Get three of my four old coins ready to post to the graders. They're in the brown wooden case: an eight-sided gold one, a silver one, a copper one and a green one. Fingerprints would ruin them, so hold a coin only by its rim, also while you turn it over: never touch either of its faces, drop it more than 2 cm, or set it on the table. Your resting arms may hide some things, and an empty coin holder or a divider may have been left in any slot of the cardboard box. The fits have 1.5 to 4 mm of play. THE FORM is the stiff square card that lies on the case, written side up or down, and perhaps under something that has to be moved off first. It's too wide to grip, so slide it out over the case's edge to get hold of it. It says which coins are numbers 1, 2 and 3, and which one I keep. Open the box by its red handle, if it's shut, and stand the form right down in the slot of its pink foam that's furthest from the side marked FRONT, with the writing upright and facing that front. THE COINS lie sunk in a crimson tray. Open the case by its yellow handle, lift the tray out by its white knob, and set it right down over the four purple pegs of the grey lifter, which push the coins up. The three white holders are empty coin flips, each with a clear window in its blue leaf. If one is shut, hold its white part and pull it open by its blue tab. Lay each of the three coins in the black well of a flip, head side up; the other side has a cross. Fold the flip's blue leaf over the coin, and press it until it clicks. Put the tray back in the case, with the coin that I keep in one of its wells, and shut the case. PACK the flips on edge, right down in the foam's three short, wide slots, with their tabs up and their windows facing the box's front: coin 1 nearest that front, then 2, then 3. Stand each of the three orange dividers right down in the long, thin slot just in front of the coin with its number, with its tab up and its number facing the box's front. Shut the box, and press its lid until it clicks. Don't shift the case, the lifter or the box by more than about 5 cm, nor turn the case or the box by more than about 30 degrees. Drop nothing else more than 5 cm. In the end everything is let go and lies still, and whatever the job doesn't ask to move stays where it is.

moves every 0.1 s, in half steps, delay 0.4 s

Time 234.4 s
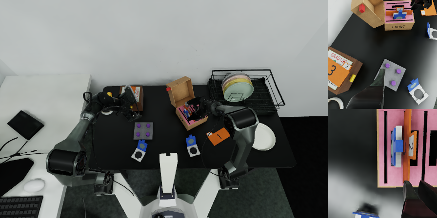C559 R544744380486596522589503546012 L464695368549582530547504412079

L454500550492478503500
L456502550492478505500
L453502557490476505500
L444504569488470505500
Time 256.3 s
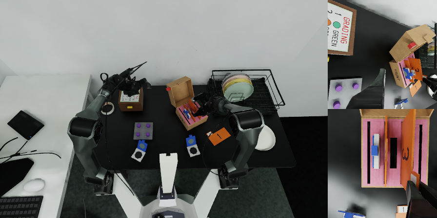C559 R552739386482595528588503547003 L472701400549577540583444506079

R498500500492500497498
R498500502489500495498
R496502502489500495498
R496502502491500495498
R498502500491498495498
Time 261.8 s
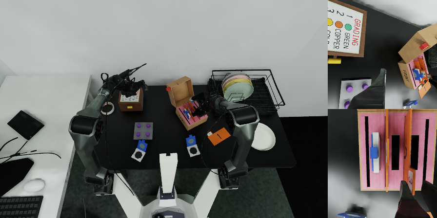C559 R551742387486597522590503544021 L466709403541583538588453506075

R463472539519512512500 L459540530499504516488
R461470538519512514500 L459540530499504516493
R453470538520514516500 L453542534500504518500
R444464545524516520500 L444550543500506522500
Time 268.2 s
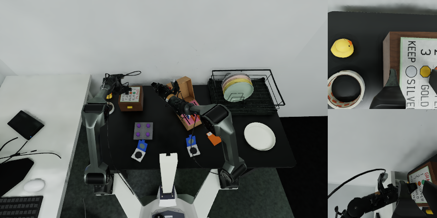C559 R485706414436515575525597502025 L434744425508593535600492498051

L536500499
L544500498
L544500498
L532502499
L528500499
L524500500
L526500500
L524500500
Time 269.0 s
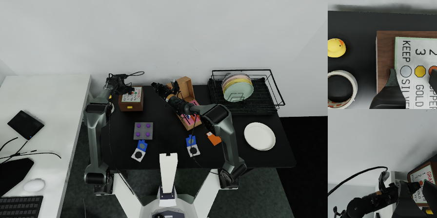C559 R485706414436515575525597502025 L439744425509593534600492498051

L526500500
L526502500
L522500498
L516500499
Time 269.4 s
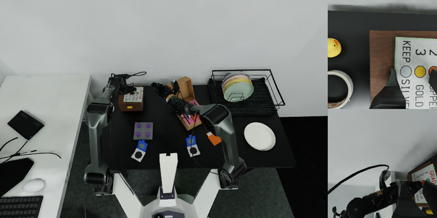C559 R485706414436515575525597502025 L442744425509593535600492498051

L514502499
L512500499
L510500499
L510502497
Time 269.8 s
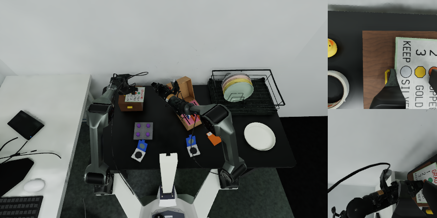C559 R485706414436515575525597502025 L444744425509593535600492498051

L508502497
L506500499
hold
hold
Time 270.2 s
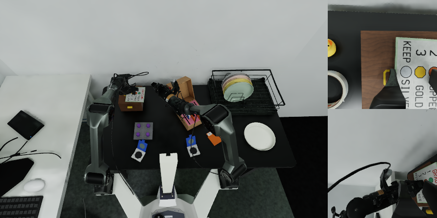C559 R485706414436515575525597502025 L444744425508594534600492498051

hold
hold
R491528495492498501500 L492480501
R481556490484498503500 L486460503
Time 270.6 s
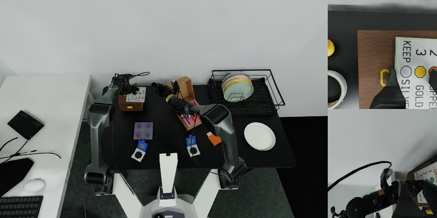C559 R485706414436515575525597502025 L445744425508594534600492497051

R475578486478498504500 L483438508
R470586483476496504500 L479418514502498500500
R471584487476498506500 L476406518
R470580497480498506500 L463404507502494500500
R466580505484498505500 L453406496502492502500
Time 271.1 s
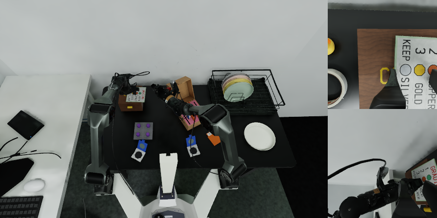C559 R483713413435519574525597496025 L445742424508595532600492497051

R469568511488498505500 L453418490500492502500
R469562513492498505500 L445442471500490502500
R469558515494498505500 L439464451500490502500
R477542510 L446480455500490502500
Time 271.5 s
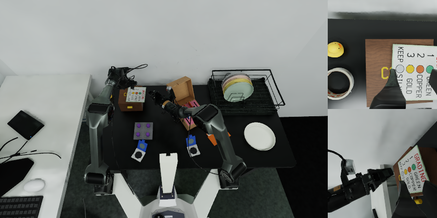C559 R478728412434526571522596485025 L442729426508595531600492499051

R482530506 L450494456502492502500
R486518503 L456502458504492502500
R488512503 L458504458504494502500
R490510503498498502500 L461502465504494502500
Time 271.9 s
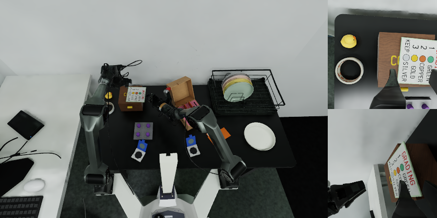C559 R474739414434528569521596481025 L435722419506595529600493504051

R494506503 L472496480506496501500
R496502500 L474492484506498503500
L477490486506498503500
L477490486506498501500
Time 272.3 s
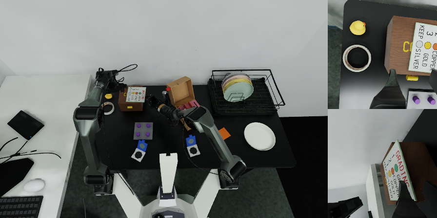C559 R472742415433528569521596481025 L430725411504596528599493508051

L477492488506498501500
L477492490504498502500
L479492490
L479492488
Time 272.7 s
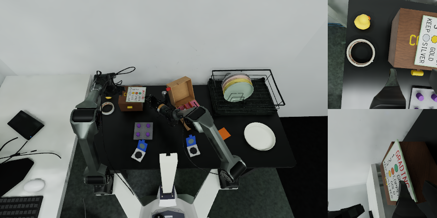C559 R472742415433528569520596481025 L428725407503596528599494510051

L481490490506498501500
L484490495506498501500
L486490501506498501500
L488490503
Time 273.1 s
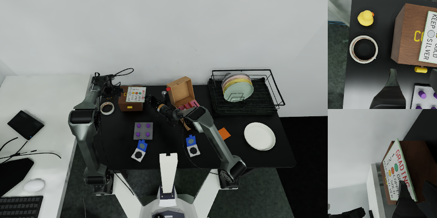C559 R472742415433528568520596481025 L426726405503596527599494511051

L488488503
L488488503
L488488505
L490492505
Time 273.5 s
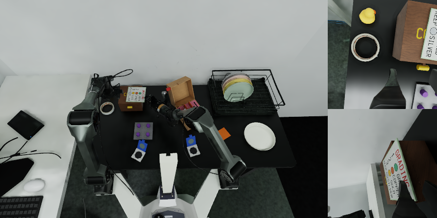C559 R472742415433528568520596481025 L425726404503596528599494511051

L494496503
hold
hold
hold
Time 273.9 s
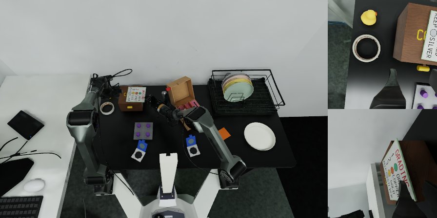C559 R472742415433528568520596481025 L424725404502596529599494512051

hold
R490502503500504500500
R481504508500506500500
R477508512
R477512514
R483512514
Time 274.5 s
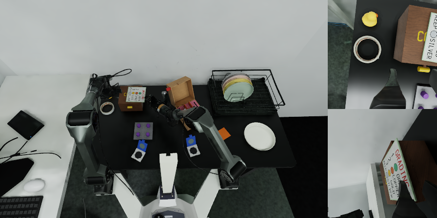C559 R471742415433528568520596481025 L424724404502595530599494512051

R489510511
R491508511
R491506511
R489506511
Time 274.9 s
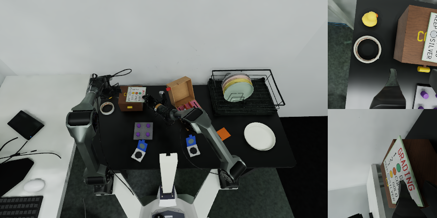C559 R467743417434528569520596481025 L424724404502595530599494512051

R493506509
R495504507
R497504506
R498504504
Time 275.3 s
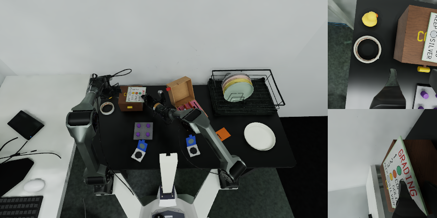C559 R465744419434528570520596481025 L424724404502595530599494512051

R500504502
R500504502500502500495
R500502502500502500495
R500500500500502500490
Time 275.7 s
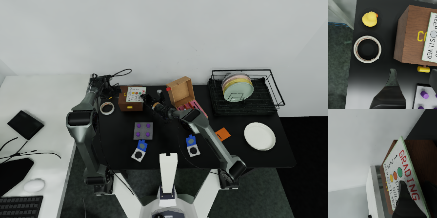C559 R464744420434528570520596480025 L424724404502595530599494512051

R500500500500502500490
R500500500500500500491
R502500500500500500493
R502504498500500498494
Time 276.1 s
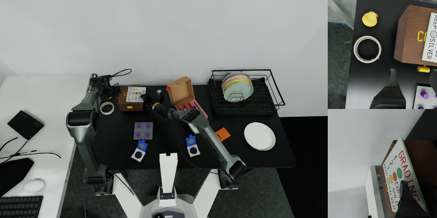C559 R464745420434528570520596480018 L424724404502595530599494512051

R504514498496500496495
R506520495495500494495
R506520495495500494495
R506524495495500494495
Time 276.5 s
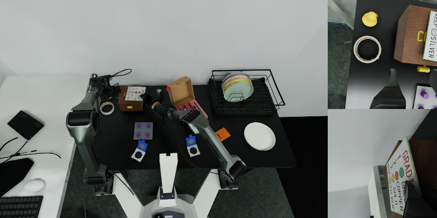C559 R464742421434525571518597483008 L424724404502595530599494512051

R505528493493500495505
R505526493493500495500
R505524493495500494500
R506524495495500494500
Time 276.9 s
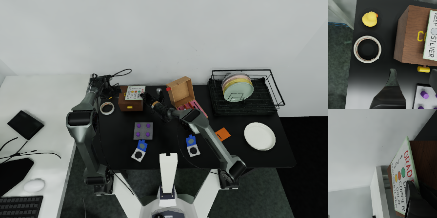C559 R463740421434523571517597484005 L424724404502595530599494512051

R506522495495500494500
R504522496495500494500
R504520496496500496500
R504520496496500496500
R504518496
R504518496
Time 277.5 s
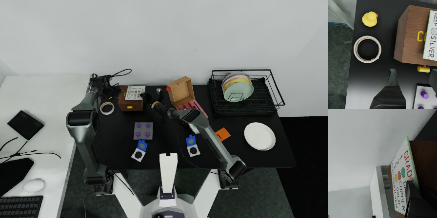C559 R463741421434524571517597484006 L424724404502595530599494512051

R502516496
R502514496
R502512498
R502512498
R502510498
R502510498
R502510498
R502508498
R502508498
R502508498
R502508498
R502506498
R502506500
R502506500
R500504498
R500504498
R500504500
hold
R502504500
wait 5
R500486498500500498490 L490494479498498502500
R500468498 L478488458496494502500
R500450498 L466482439496492502500
R500434500 L459480429496490502500
R500430502 L466482437496490500500
R498420504506500503495 L468484441496492500500
R495410507509500507496 L470486440496492502500
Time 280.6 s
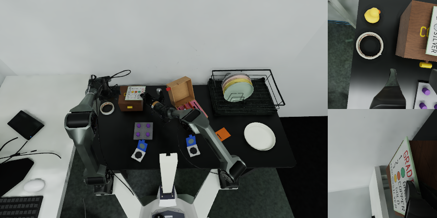C559 R464740420435526571519596481006 L421723399501596529599495513051

R508410501512498505496 L482492455496496500500
R522410498516496501496 L492498475
R537402487522494496496 L499500490
R550398479525490490497 L501502494
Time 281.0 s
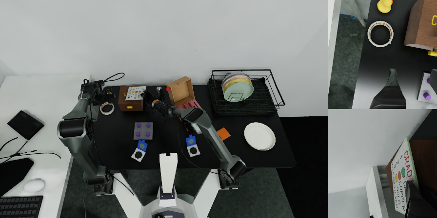C559 R465737419436532569523595477005 L415719388499596528598496519051

R539404490526492494497 L501502494
R543406492526492494497 L501502494
R551402487528490493498 L502502496
R559394485529490491498
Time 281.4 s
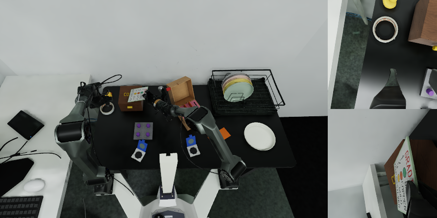C559 R471733414436537567530593478003 L414719386498596528598497520051

R561390486531488489498
R561386488533488489498
R563382488533486489498
R531370507537488505498
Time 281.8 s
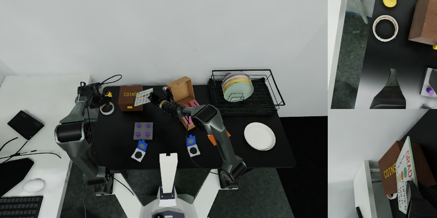C559 R481730408437543565543589482003 L414719385498596526598497519051

R485336534544490524498
R458328546545494534498
R454334546543494536498
R456338546541496536498
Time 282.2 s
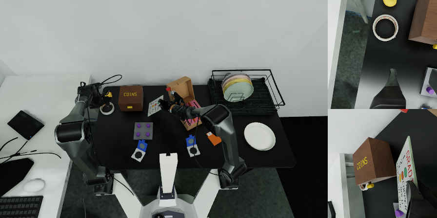C559 R497737398446561558564574481003 L414719385498596526598497519051

R456340546541496536498
R458354542539496535498
R492376521536492521498
R530408497530488501498
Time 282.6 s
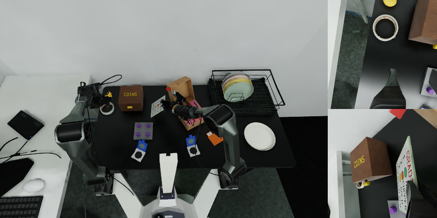C559 R497734398445560558564575484003 L414719385498596526598497519051

R554436481525486488498
R566456474520484480498
R570466472520484476498
R560470474518486480498
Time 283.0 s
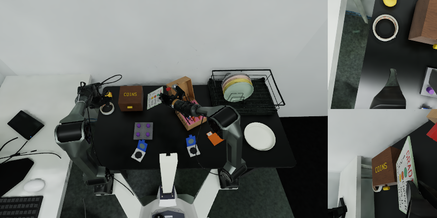C559 R496717402440546565559581497003 L414719385498596526598497519051

R560472474518486478498
R564474476518484476498
R554478479516484480498
R556482481516484478498
